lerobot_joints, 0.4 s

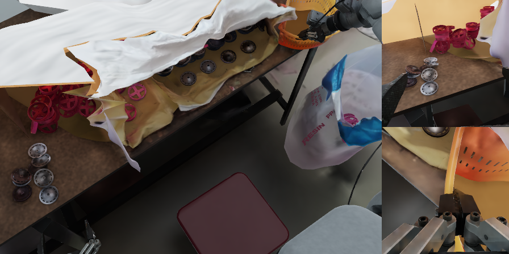R joints -137 -28 72 42 70 0 -58, 620 -575 83, 51 30 -81, 68 -72 16, 3. L joints 98 -63 -72 -134 -38 31 25, 422 345 192, 94 -22 -27, -24 -97 -3, 100. Camera 115 174 1124, 36 -23 -91, -53 -85 0
{"right_j1.pos": -137.4, "right_j2.pos": -28.4, "right_j3.pos": 72.2, "right_j4.pos": 41.5, "right_j5.pos": 70.2, "right_j6.pos": 0.1, "right_j7.pos": -58.2, "right_grip.pos": 3, "left_j1.pos": 98.2, "left_j2.pos": -63.1, "left_j3.pos": -72.0, "left_j4.pos": -133.6, "left_j5.pos": -38.0, "left_j6.pos": 31.4, "left_j7.pos": 25.4, "left_grip.pos": 100}

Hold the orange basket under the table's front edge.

{"right_j1.pos": -137.1, "right_j2.pos": -28.2, "right_j3.pos": 72.2, "right_j4.pos": 41.8, "right_j5.pos": 70.1, "right_j6.pos": 0.2, "right_j7.pos": -58.1, "right_grip.pos": 0, "left_j1.pos": 98.2, "left_j2.pos": -63.1, "left_j3.pos": -72.0, "left_j4.pos": -133.6, "left_j5.pos": -38.0, "left_j6.pos": 31.4, "left_j7.pos": 25.4, "left_grip.pos": 95}
